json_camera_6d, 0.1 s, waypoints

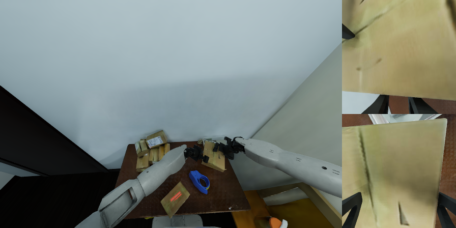R 374 303 741, -17 58 80, 87 46 -15, 89. L 248 319 771, 73 33 60, -36 93 -8, 22. Base. Camera 932, 0 -74 -67
{"right": {"position": [0.374, 0.303, 0.741], "rotation": [0.457, -0.670, 0.585, 0.873, 0.463, -0.152], "gripper": 0.089}, "left": {"position": [0.248, 0.319, 0.771], "rotation": [0.586, 0.160, -0.794, -0.358, 0.931, -0.076], "gripper": 0.022}, "base": [0.000, 0.000, 0.000]}

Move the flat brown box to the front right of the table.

{"right": {"position": [0.393, 0.311, 0.732], "rotation": [0.506, -0.652, 0.565, 0.849, 0.491, -0.194], "gripper": 0.089}, "left": {"position": [0.268, 0.324, 0.767], "rotation": [0.539, 0.185, -0.822, -0.405, 0.912, -0.060], "gripper": 0.023}, "base": [0.000, 0.000, 0.000]}
